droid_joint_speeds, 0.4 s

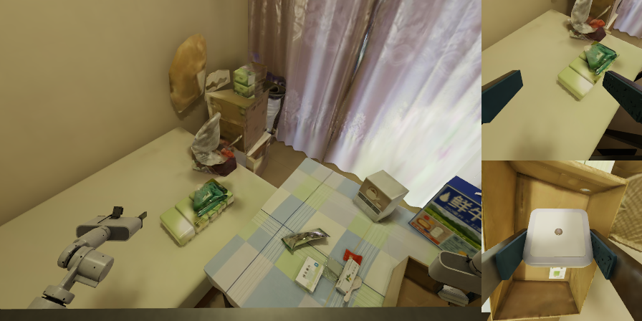R joints -104 56 122 -113 27 113 10, 253 -617 196, -4 -20 -98, -44 -88 20, 62. L joints -82 -89 105 -98 20 43 -21, 530 417 188, 76 1 -65, -2 -100 -4, 94. Torso joints 425. Base. Camera 57 -2 949, 71 0 -71, 0 -100 0

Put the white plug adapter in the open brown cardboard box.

[-0.08, 0.08, 0.02, 0.04, 0.04, -0.12, -0.01, 0.77, 0.00, 0.00, 0.00, 0.00, 0.00, 0.00, 0.00, 0.00, 0.000, 0.000, 0.000, 0.004]
